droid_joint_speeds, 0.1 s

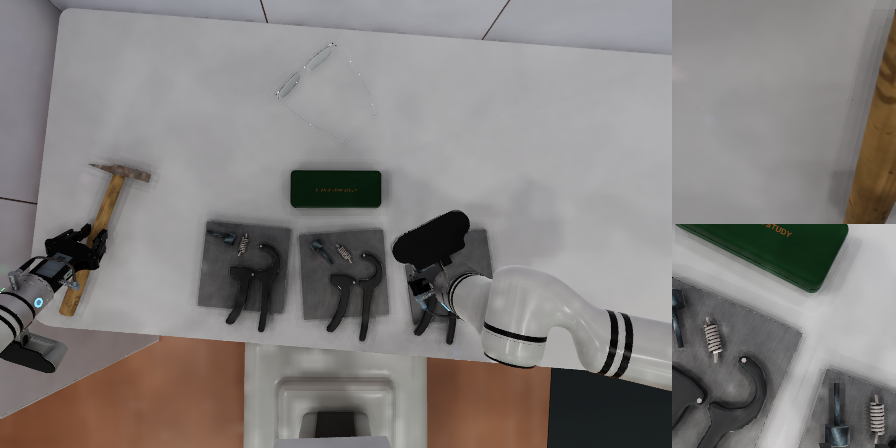R joints 50 82 -148 -107 56 71 53, 274 -154 85, 12 6 -99, 43 -90 0, 30. L joints 6 -88 100 62 80 36 68, 342 413 35, 60 -22 -76, 34 94 -1, 23. Camera 303 -5 868, 6 0 -100, -2 -100 0

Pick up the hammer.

[0.00, 0.00, 0.00, 0.00, 0.00, 0.00, 0.00, 0.50, 0.20, 0.26, 0.01, 0.43, 0.06, 0.00, -0.31, 1.00]
